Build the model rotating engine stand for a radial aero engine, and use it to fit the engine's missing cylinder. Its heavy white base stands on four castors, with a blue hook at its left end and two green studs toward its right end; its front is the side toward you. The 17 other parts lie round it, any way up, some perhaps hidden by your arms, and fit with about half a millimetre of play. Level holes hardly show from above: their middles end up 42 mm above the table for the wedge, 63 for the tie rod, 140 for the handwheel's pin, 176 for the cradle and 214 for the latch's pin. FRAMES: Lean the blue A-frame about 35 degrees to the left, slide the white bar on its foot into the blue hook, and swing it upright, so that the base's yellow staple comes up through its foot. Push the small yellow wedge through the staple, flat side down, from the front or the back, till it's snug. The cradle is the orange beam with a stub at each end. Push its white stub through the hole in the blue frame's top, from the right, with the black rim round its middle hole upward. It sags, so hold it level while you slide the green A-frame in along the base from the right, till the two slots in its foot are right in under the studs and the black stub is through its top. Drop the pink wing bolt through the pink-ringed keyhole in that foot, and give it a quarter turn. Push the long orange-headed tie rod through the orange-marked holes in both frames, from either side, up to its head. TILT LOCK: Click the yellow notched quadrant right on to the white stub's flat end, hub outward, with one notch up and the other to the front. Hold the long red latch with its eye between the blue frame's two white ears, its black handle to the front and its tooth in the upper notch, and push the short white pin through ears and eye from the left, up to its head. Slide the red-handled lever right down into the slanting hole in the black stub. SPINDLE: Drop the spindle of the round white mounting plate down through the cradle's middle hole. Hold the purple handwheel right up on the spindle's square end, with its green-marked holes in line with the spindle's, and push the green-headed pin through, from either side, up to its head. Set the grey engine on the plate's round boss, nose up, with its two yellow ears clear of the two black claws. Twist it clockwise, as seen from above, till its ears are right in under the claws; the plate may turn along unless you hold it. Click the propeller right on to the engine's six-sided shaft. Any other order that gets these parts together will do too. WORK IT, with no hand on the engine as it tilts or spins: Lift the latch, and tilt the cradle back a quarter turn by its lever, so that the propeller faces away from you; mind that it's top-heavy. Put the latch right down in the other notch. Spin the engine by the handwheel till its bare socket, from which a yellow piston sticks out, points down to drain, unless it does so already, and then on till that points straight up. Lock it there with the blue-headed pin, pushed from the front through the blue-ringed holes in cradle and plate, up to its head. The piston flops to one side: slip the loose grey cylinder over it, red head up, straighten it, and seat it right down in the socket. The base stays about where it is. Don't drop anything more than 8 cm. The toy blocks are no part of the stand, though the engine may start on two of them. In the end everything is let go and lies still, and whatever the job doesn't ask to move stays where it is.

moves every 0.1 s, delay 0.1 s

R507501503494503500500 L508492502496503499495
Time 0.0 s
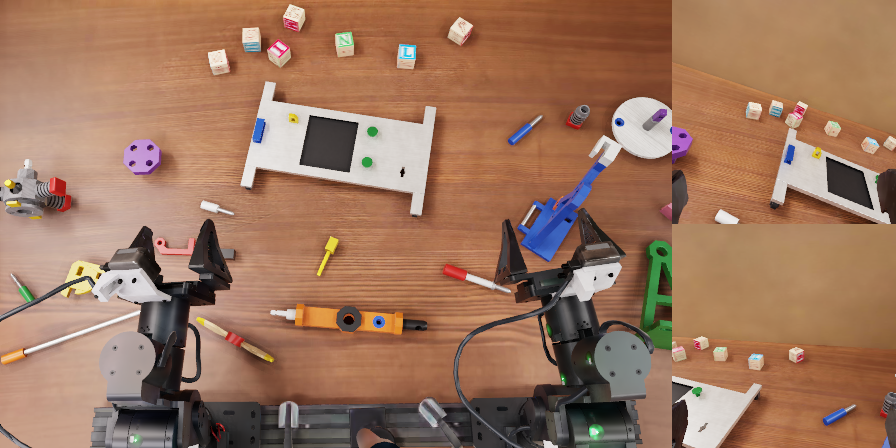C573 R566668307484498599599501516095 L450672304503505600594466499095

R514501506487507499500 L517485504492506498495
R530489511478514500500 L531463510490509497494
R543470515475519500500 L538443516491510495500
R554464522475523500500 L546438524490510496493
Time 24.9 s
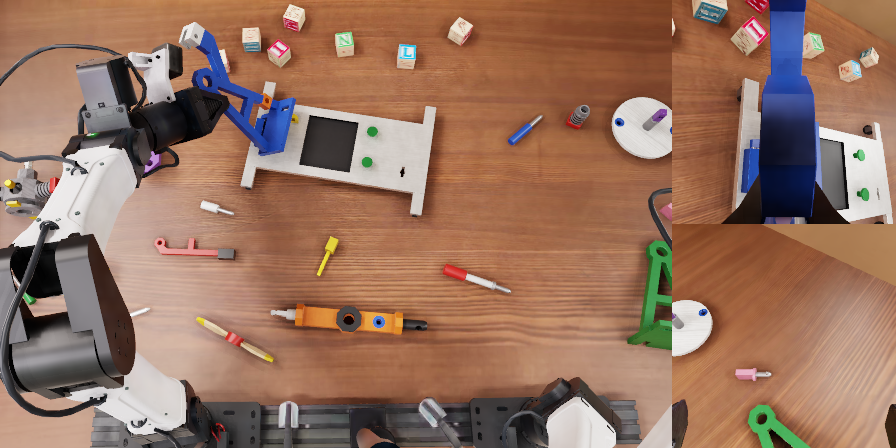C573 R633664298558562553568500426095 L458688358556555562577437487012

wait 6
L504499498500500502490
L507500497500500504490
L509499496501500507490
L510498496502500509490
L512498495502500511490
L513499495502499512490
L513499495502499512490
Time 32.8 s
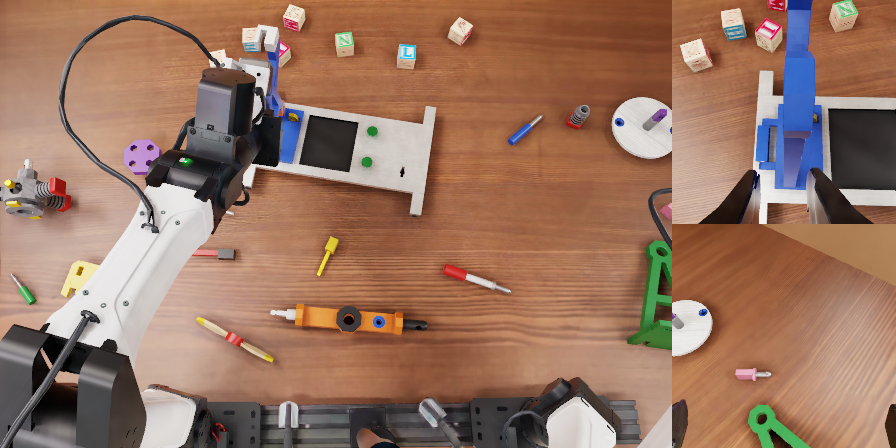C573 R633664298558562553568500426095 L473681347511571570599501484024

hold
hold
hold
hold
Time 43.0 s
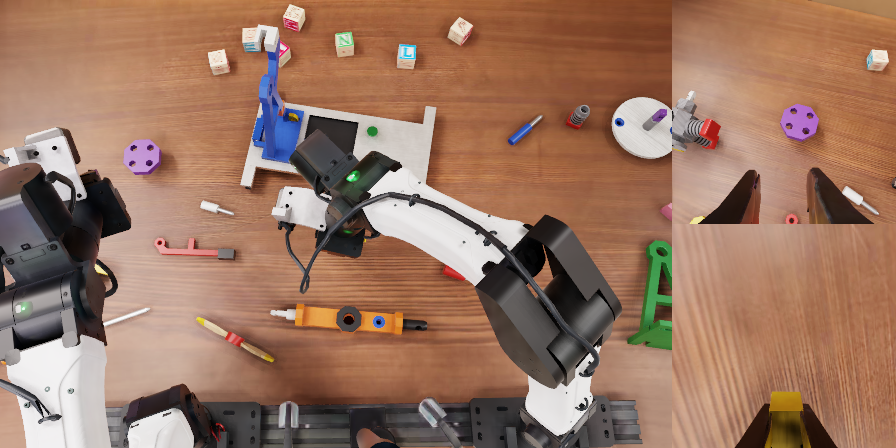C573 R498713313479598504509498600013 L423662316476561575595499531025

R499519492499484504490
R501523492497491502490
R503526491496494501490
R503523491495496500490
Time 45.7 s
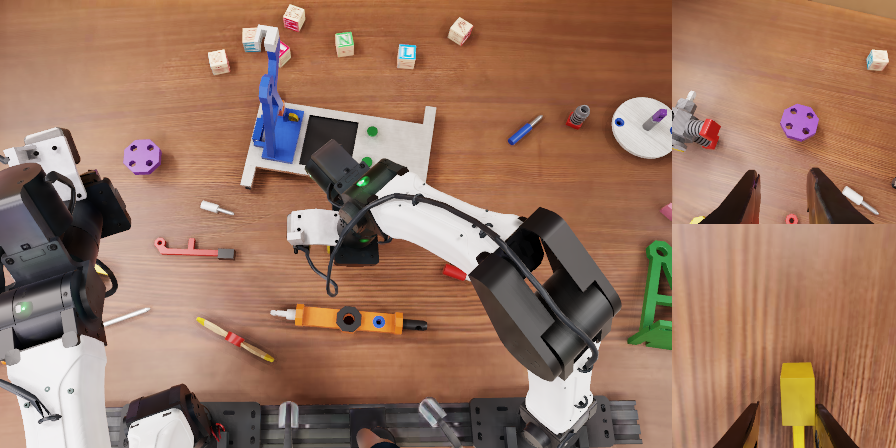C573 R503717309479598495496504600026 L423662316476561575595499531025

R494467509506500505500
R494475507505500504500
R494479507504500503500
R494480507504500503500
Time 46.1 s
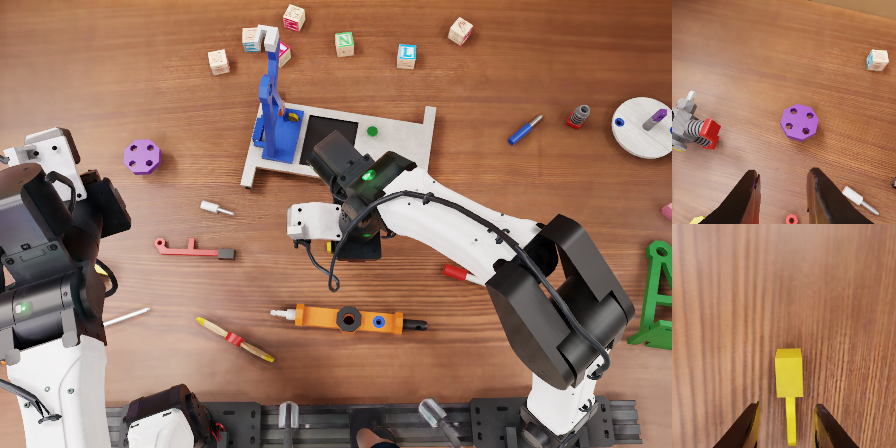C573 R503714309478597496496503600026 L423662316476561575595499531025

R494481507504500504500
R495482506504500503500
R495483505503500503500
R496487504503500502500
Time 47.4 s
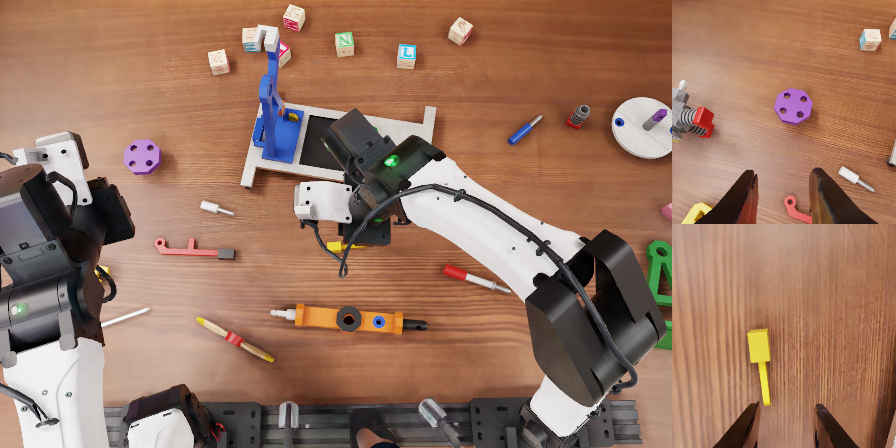C573 R508699318470595508507494600026 L428664315485567573598502518029

R560476527505536504500 L557532516489549503500
R564482523505538504500 L559536513492552502500
R565483521506539505500 L560535512495553500500
R567485517506540506500 L562536507499554498506
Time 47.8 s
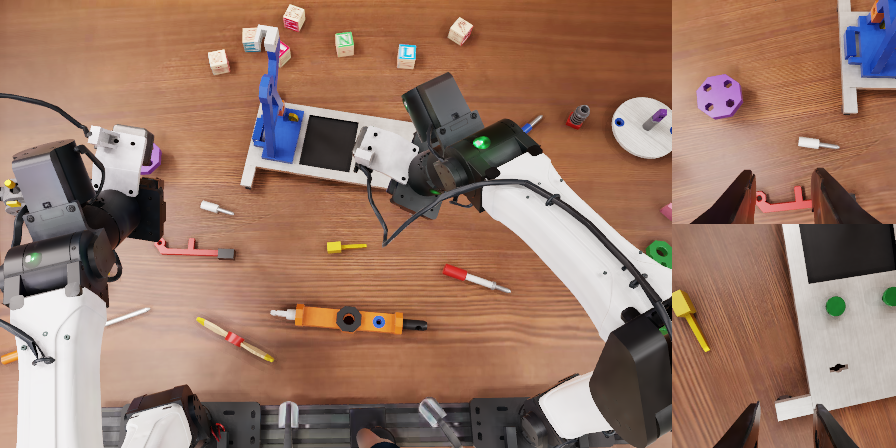C573 R527687328469591528544487589026 L443676320517577561596502472029

R568485513506540507500 L563537503501554495506
R569486508506540507500 L563538496504553492505
R569487504507540508500 L563541490505552489500
R569488499508540508500 L563543481507550486500
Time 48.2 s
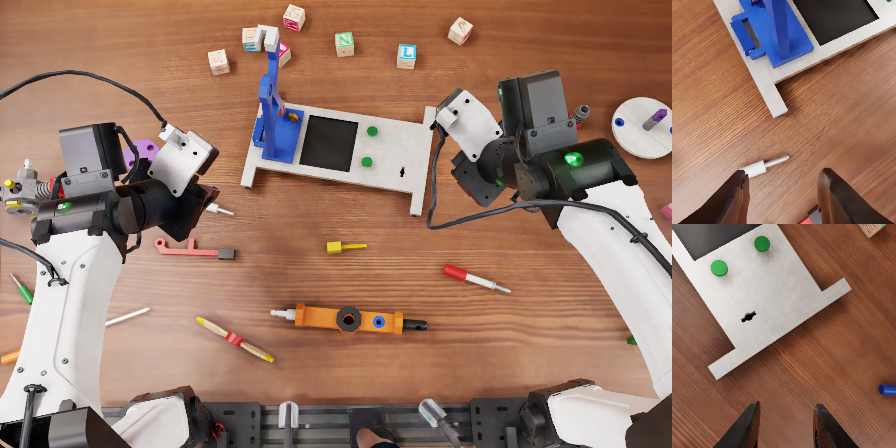C573 R550678333477583550577484562026 L459689322547576544571497429036

R569489495508541509500 L563544475508548483500
R568490489508541510500 L561541469510544481500
R568491485509541510500 L559538466511541479500
R565492480510539510500 L552531465510533480500
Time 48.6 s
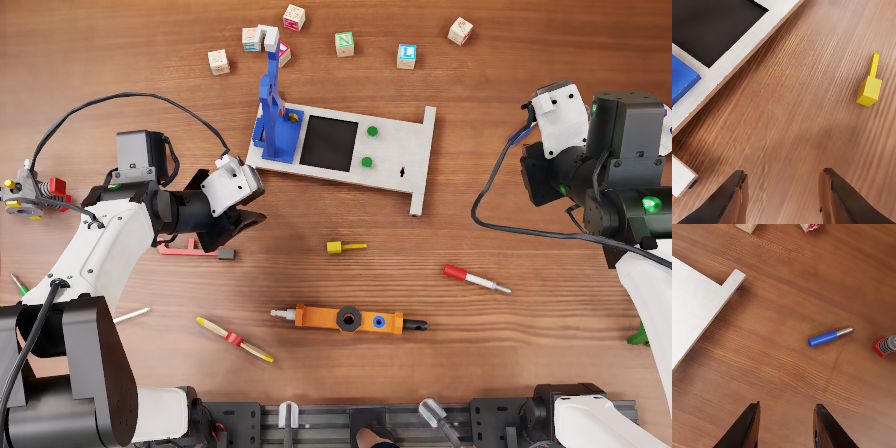C573 R572669331493573568596487524026 L475704318572565522533495406036

R563492478510538510500 L546526467509526481500
R553496478509534510500 L536516473506518485500
R544499479508530509500 L529511476502512488500
R531505484505522507500 L520505481500507492500
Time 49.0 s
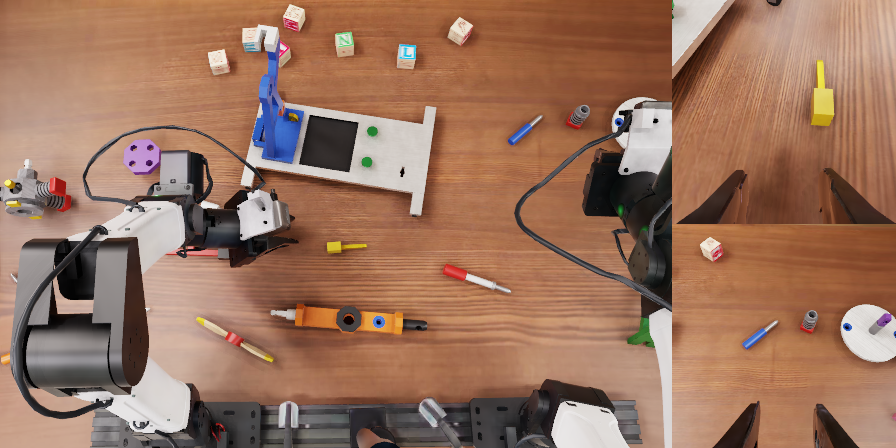C573 R590662324513563577599495488026 L486712313583554512513502401036

R524508488503517506500 L513502482497505494500
R515511494500511504500 L509502484496503495500
R509513496498508503500 L508502485496503495500
R506514498498506502500 L508502485496503495500
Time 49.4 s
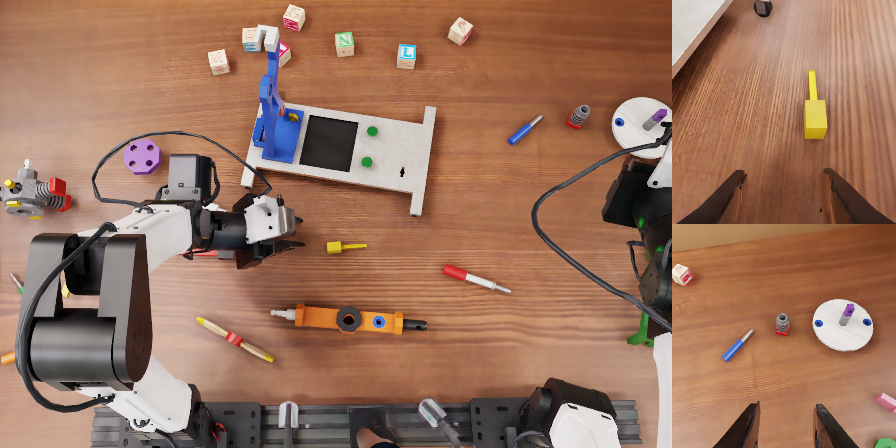C573 R594661321519560578597499477026 L487712313584553512512503401036

R506514499498505502500 L508502485496503495500
R505514499497504501500 L506502488497502496500
R505513499497504501500 L504500493498501498500
R505512499497503501500 L502500497
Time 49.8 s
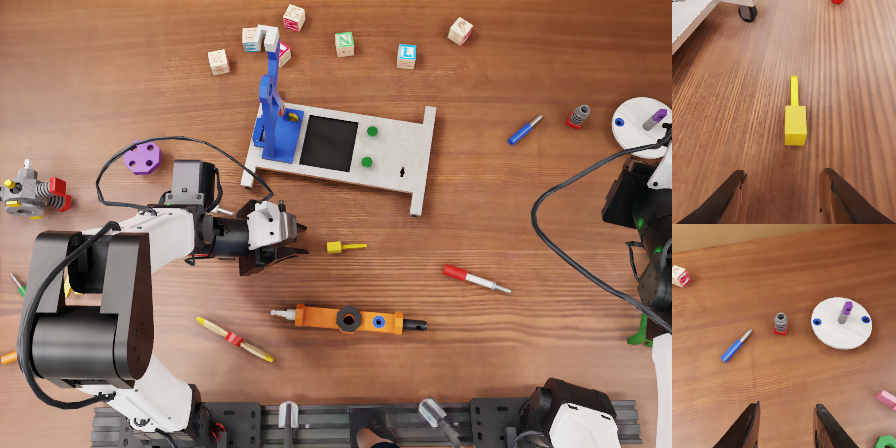C573 R595662321520560577597500475026 L489713309586550508510499400036

R504509500498502501500
R502506501
R501502501
hold
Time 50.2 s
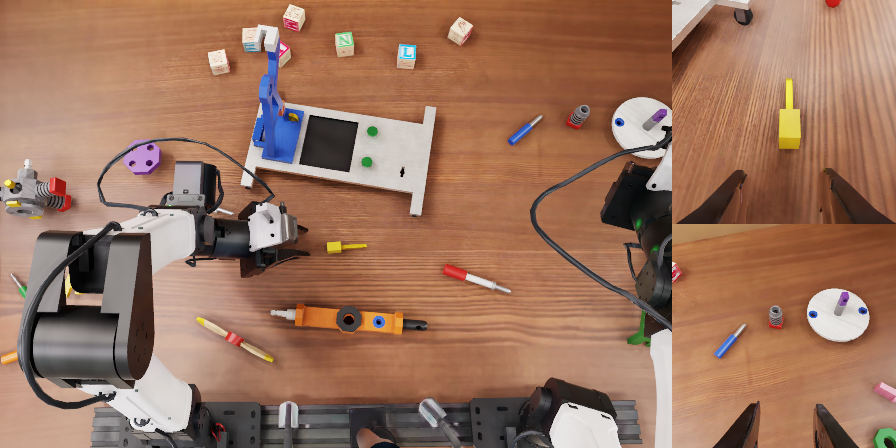C573 R596664321521562576596500473026 L489712309586550508510499400036

hold
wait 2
L507505500
L514509499
L514511497
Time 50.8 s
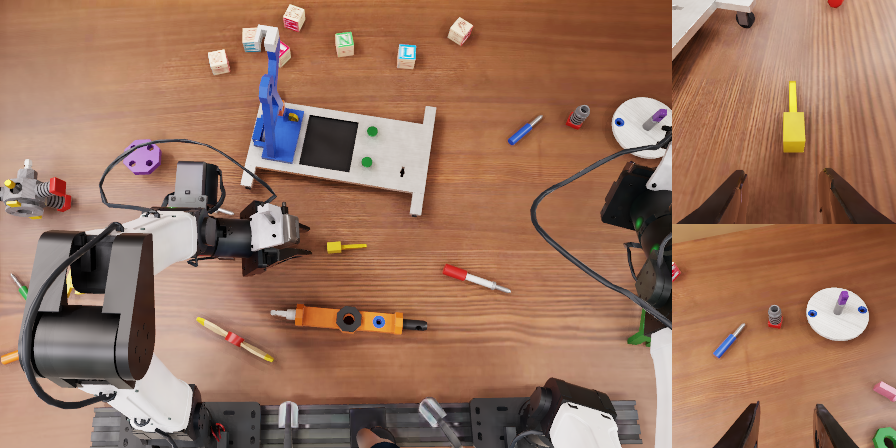C573 R596665321521562575596500473026 L492713310587549509508504400036

L512512496495499502500
L509511499495498502500
L508511500496498503500
L505510500496497503500
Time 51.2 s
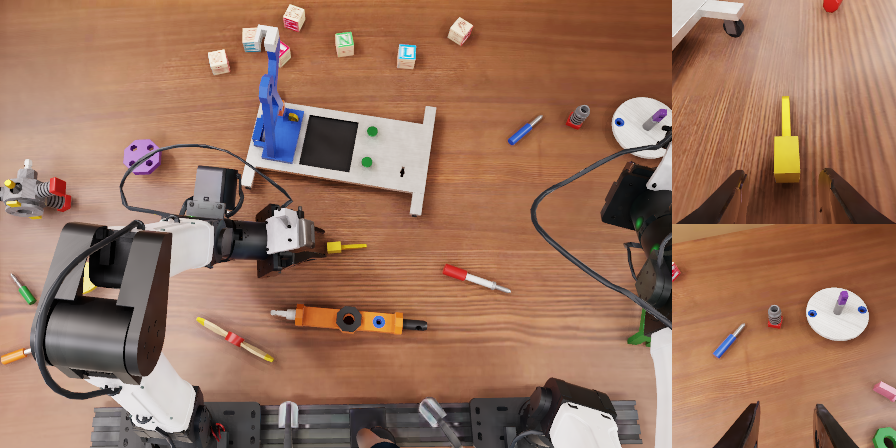C573 R596665321521562575596500473026 L496715309587548507507503400036

L502509500496497503500
L502508500496497503500
L503509501497498502500
L505509501498498502500
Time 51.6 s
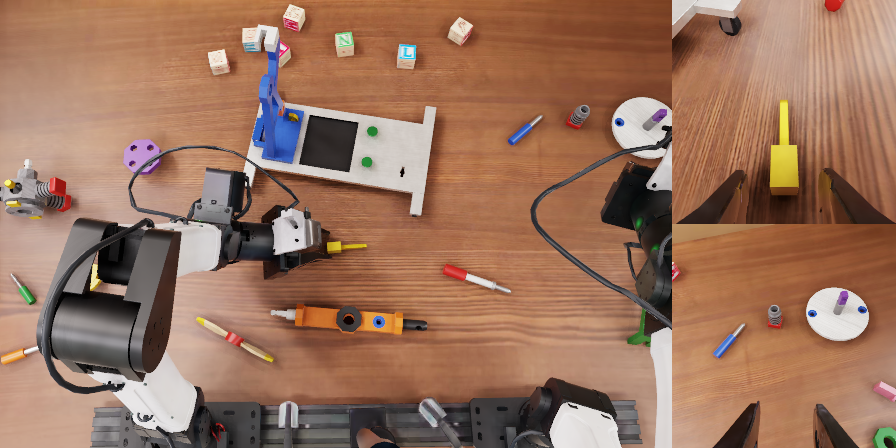C573 R596665321521562575596500473026 L498716309587549507507502400036

L503509501498498503500
L500507500497498503500
L498506501498498503500
L498505502498498502500
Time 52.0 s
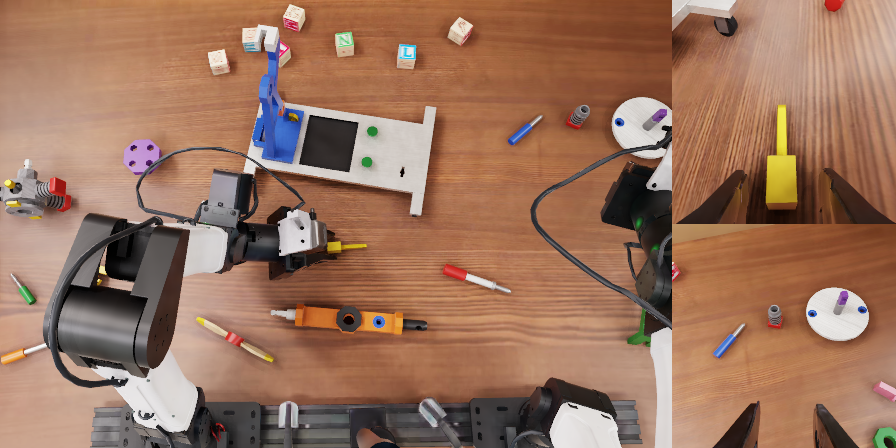C573 R596665321521562575596500473026 L500717309587549507507501400036

L498505502498498502500
L498505502499498502500
L498503502
L498502501
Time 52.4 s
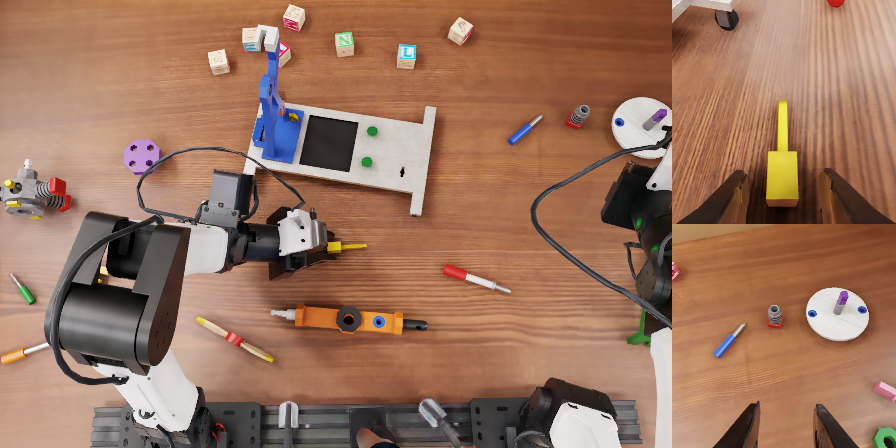C573 R596665321521562575596500473026 L499718309586550508509500400036

hold
hold
hold
hold
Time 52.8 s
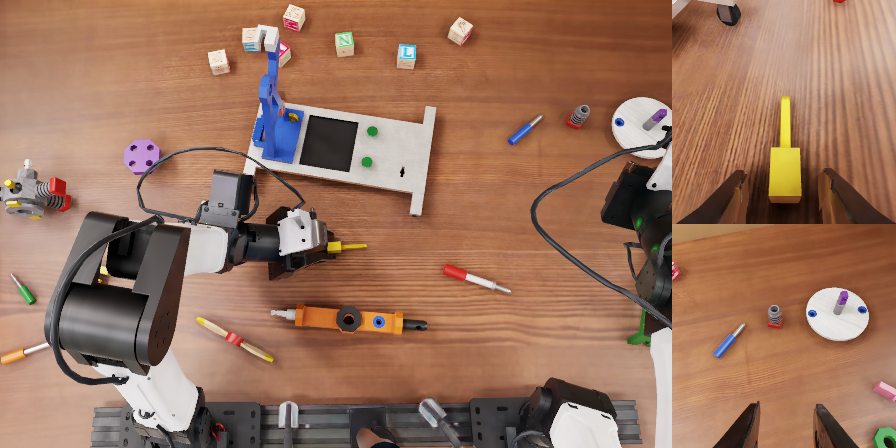C573 R596665321521562575596500473026 L499719309586550508509500400036

L500500500500500500468
L500500501500500500468
L500499501500500500488
L500499501500500500492
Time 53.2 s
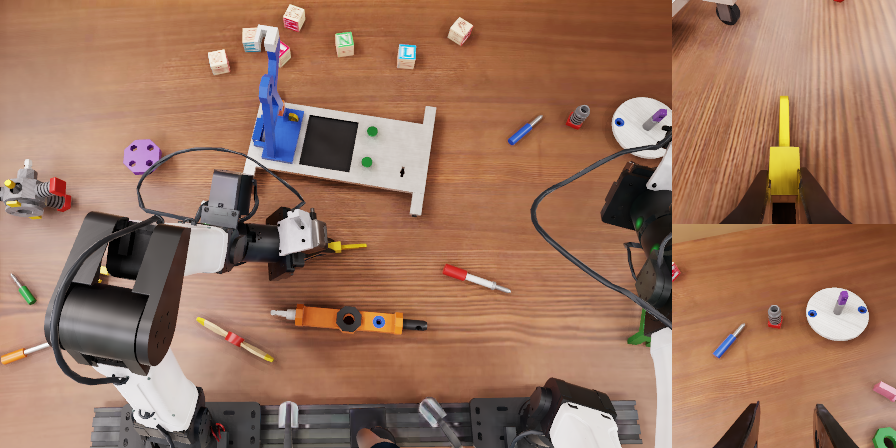C573 R596665321521562575596500473026 L499719309586550508509500400013

L500499501500500500492
L500499501500500500492
L500488500
L500477500
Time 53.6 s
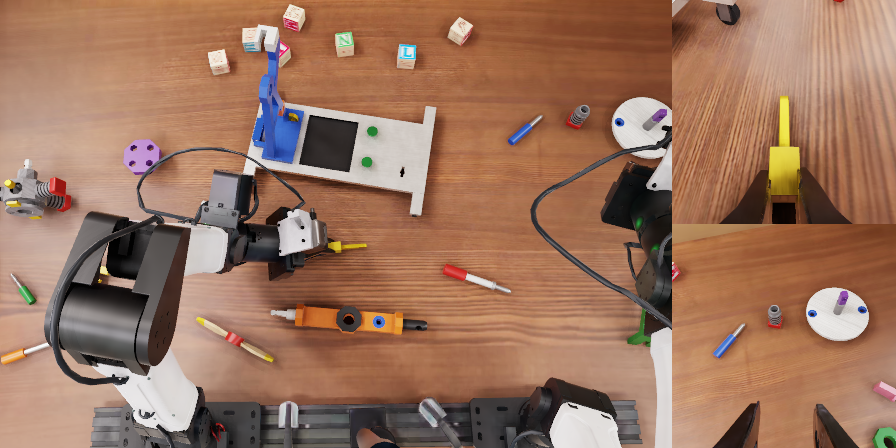C573 R596665321521562575596500473026 L499719308586551507509499400013

L500471503
L502468509506500499490
L502476511506500499490
L502484510505500499490
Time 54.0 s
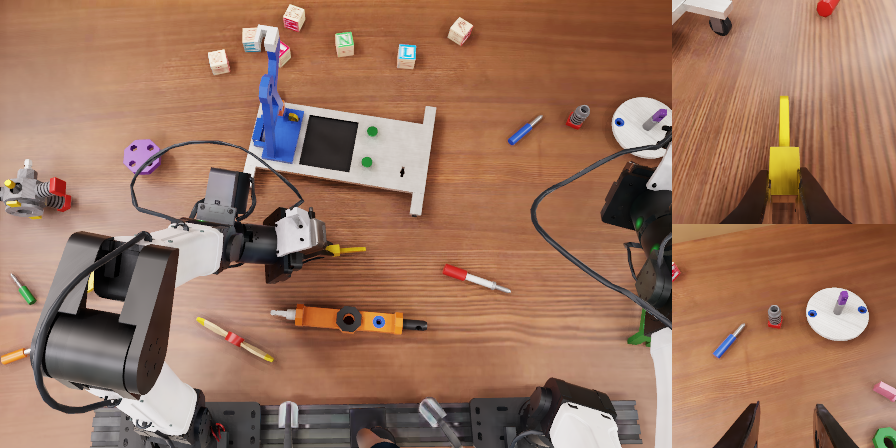C573 R596665321521562575596500473026 L499713307586551506509496401013

L502488508504500499490
L502489508504500499490
L502489508504500499490
L502489508504500499490
